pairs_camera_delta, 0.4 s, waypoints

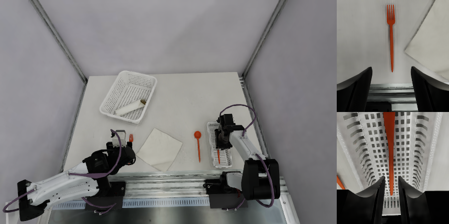R 283 195 972, 3 31 95, 100 3 -4, 19. L -220 203 872, 0 -26 97, 100 -1 0, 60. Camera 983, -2 -51 -86

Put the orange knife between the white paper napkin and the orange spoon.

R: position x=+0 y=+10 z=+19 rotation rx=+0.3 ry=+0.0 rz=+0.1 grip=+1 | L: position x=+0 y=+0 z=+0
